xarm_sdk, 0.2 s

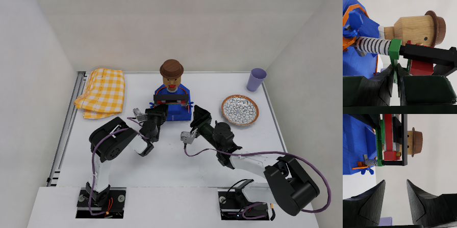R 337 -102 195, 76 65 -6, 8 0 100, 41. L 416 34 142, 99 -10 8, -8 -1 100, 8. Camera -139 -17 935, 53 2 -85, 1 -100 -2
right.set_servo_cartesian([336.8, -101.7, 194.7, 93.5, -2.9, 130.6])
right.set_gripper_position(362)
left.set_servo_cartesian([416.1, 34.3, 142.3, 85.6, -1.3, 84.6])
left.set_gripper_position(72)

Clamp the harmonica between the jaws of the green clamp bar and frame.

right.set_servo_cartesian([336.7, -101.7, 194.8, 93.6, -2.9, 130.6])
right.set_gripper_position(364)
left.set_servo_cartesian([428.2, 30.0, 132.1, 89.5, -1.8, 84.0])
left.set_gripper_position(57)
